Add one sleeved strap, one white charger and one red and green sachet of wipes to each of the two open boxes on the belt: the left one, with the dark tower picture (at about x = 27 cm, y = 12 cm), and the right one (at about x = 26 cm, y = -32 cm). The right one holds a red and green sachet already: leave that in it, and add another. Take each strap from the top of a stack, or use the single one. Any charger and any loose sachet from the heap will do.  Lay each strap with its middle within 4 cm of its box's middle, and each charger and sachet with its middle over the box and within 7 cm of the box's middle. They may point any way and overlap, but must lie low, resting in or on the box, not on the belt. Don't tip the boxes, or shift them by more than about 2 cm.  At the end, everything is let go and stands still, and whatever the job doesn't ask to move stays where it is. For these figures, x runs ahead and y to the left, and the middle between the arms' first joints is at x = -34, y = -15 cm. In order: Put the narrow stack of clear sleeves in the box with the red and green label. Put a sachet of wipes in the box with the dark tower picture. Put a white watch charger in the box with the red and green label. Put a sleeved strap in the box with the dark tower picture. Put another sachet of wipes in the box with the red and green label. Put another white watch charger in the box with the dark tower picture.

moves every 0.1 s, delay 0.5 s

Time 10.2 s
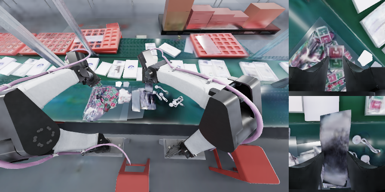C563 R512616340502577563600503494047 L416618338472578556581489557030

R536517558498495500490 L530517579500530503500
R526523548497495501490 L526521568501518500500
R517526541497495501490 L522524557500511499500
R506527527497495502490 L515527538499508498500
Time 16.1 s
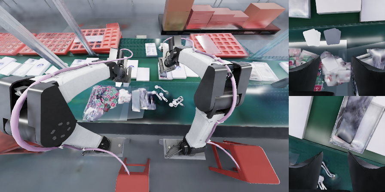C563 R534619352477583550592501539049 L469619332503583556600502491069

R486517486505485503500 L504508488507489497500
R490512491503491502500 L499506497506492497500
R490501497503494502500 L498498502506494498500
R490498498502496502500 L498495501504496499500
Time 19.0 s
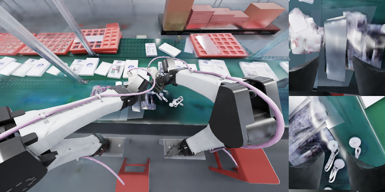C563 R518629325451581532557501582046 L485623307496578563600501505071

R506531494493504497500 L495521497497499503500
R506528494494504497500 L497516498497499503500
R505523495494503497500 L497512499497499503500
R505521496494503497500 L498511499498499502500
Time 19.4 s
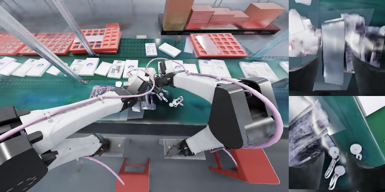C563 R515630326449578536556498583046 L486625308498576564600498506071

R505520496494503497500 L498510500498500502500
R505519496495503497500 L497510499498500502500
R505518496495503497500 L497510499497500503500
R505519496495503497500 L497510498497500503500
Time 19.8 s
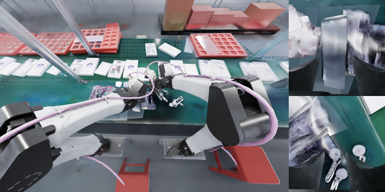C563 R515634326450579536556499583046 L485630308497577564600499507071

R504516496496503498500 L497509499497500503500
R503510498497502499500 L497509499497500503500
R501503499 L498508499498500502500
L499504500
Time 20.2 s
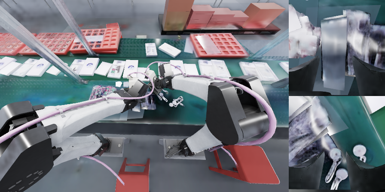C563 R515635326450579535557499582046 L485630308497577564600498507071

hold
hold
hold
hold
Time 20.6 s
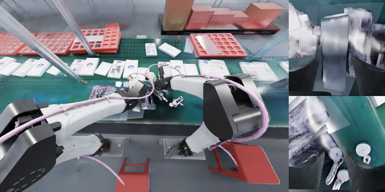C563 R516639325452581533558501581046 L485632307495578563600500507071

R501501500500500500473 L499500501500500500465
R500501500500500500473 L499499501500500500465
R501501501500500499484 L500500501500500500480
R502501502501500499489 L501500500500500500489
R502501502501500499489 L500499500500500500489
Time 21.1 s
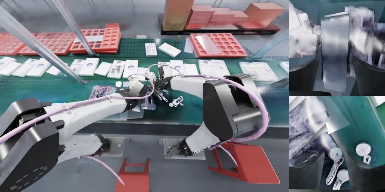C563 R516639324452581533559501581046 L485632307495578562600500507071

R502501501501500499489 L500499501500500500489
R502501501
R502501501
R502501501
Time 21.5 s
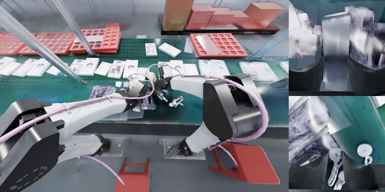C563 R515639324451581533558503581029 L485633307495578562600501507048

R502501501
R502501501
R502501501
R502501501
R502501501
R502501501
hold
R502501501
R502501501
hold
R502501501
R502501501
R502501501
R502501501
R502501501 L502491502502500498490
R502501501 L503483503505500496490
R502501501 L504476504507500494490
R502501501 L505469505509500492490
R501491503503500500490 L495464516507500494490
R500482506505500501490 L485462525505501496490
R500474507508500501490 L470467543503504498490
R499467509510500502490 L462471554502509499490
R505451516509503502490 L458481561501513501490
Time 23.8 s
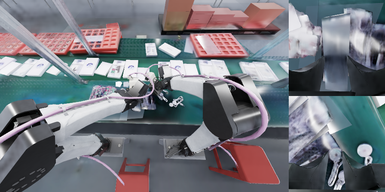C563 R515639324451581533558503581029 L486629308497576565600498507047

R509438521507506504490 L461491563499518502490
R522434543507517505490 L463501561498521503490
R535433565509527506490 L464502562498522503490
R546447574507537506490 L465502564500522502490
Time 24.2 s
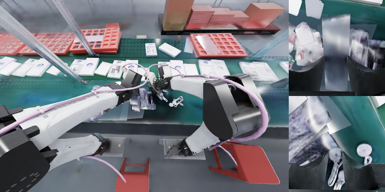C563 R516638325453581535559500581029 L476618321497574568599495510047

R549467573502542506490 L465502565500521502490
R550488568498544506490 L465505564500519501490
R550494568497544506490 L465507565500518501490
R547495570499537505490 L467510565501514500490
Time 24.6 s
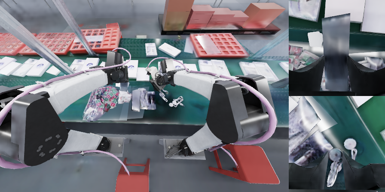C563 R521628332458581540566497575029 L461617341500574567600498502047

R544495571502529505490 L469512564502511499490
R534500562502518504490 L477517554501509498490
R525506552502510504490 L483521546500507497490
R513507536501505504490 L493523532500505497490
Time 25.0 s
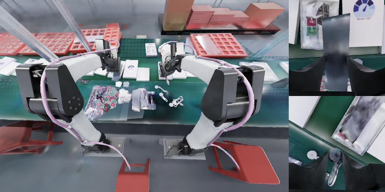C563 R540623359480580557593497537029 L444619368507576565599502487047

R505507524501502504490 L499523522500504497490
R500502513501501504490 L503520509498503497490
R499498507501501504490 L504517503498503497490
R499494504501501504490 L504513500498503497490
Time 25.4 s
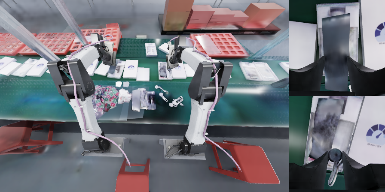C563 R554629380494581558599497514029 L434625387510577563598503481047

R499491504501501504490 L504511500499502496490
R499489504502501504490 L504509501499502496490
R499487504502501504490 L504507500500502497490
R499487503502501504514 L503506500500502497514
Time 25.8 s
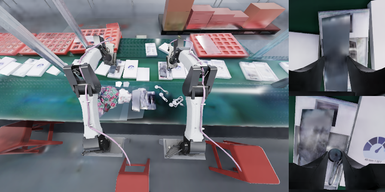C563 R555637384494583556599498513029 L433632392511578562598503479047

R499487504502501504514 L503505499500502497514
R499487504502501504511 L503506499499502497511
R500487504502501503500 L503506499499502497500
R500489503502500503500 L502506499499501497500
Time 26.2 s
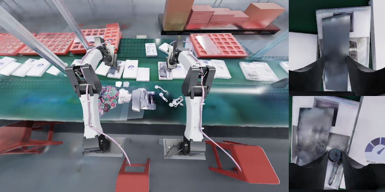C563 R555638384494583555599498513029 L433633392511579561598502479047

R500493502 L501505499
R499495500 L500504499
R497495500 L500503499
R497495500 L501502499
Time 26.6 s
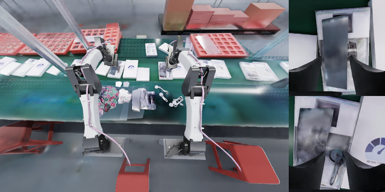C563 R555637385494583556599499513042 L433633392513578561598501478060

R498495500
R498495500
R499496500
R500496500
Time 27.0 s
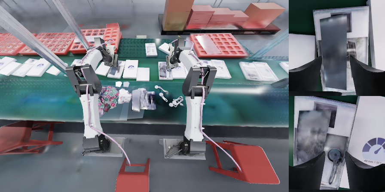C563 R556636385493582557599500512042 L433635392515578560597499477060

R500496500
R499496500
R500496500
R500496500
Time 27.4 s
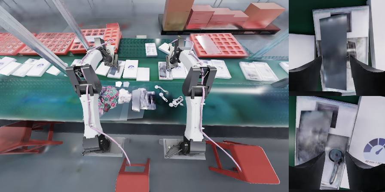C563 R555636385492582557599501512042 L434635392515578560597499477060

R500496500
R500497500
R500496500
R500497500
R500497500
R500497500
R500497500
R500497500
L499498501
hold
L500498501
R500502499 L500498501
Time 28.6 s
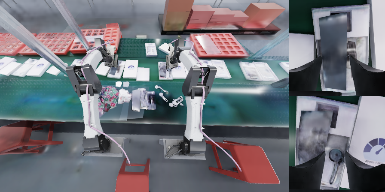C563 R555636385492582557599501512042 L434635392515579560597499477060

R500502499 L499498501
hold
L499498501
hold
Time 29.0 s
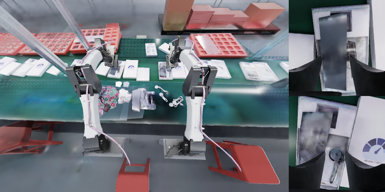C563 R555635385492582557599501512042 L434635392515579560597499477060

R501487502502500500500 L500485503503500501500
R501474504505500500500 L499471504506500501500
R500467505506500500500 L499465505507500501500
R500465505506500500500 L499459505508500501500
R502460500504502500500 L498448492508498502500
R503455498502503500500 L496437479508495502500
R511442486503505500500 L493436455507490503500
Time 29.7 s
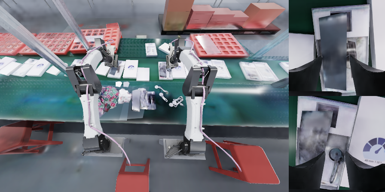C563 R555634385492582557599501512042 L434635392515579560597499477060

R519432479505507500500 L491442439507485503500
R530442459501510500500 L489457424504481503494
R538454448500513500500 L487469419503478503494
R541473440497514500500 L486479417502475503492
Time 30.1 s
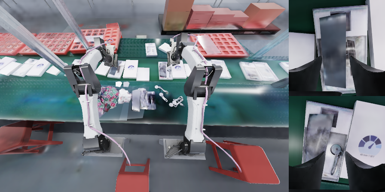C563 R555624383492582557599501512042 L434630389514578561598499478060

R541484440496514500500 L485483417503473504495
R540491440496514500500 L484484418503472504492
R541494439497514500500 L483485418504472504495
R541495438497514500500 L485488418504473504495
